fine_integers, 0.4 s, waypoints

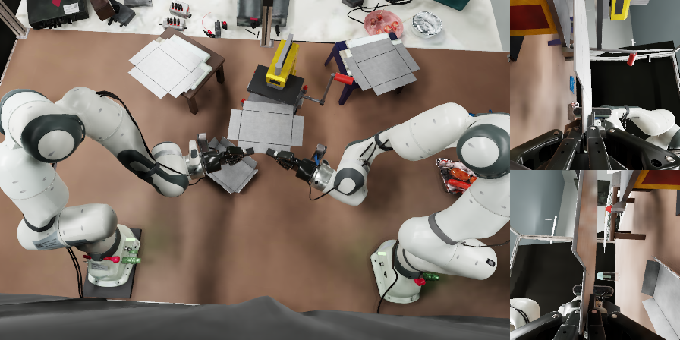R 323 -33 204, 41 91 3, 5 0 -100, 3. L 324 39 204, 34 -94 0, -2 -1 100, 3. Camera -145 14 1286, 35 0 -94, 5 -100 2
32350,-3348,20409,-15291,2958,-3724,311,32405,3854,20362,15564,2532,2849,303

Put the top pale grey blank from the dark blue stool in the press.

43932,-3563,20571,-15063,4428,-5070,3,45199,3275,20477,15690,1305,1322,10
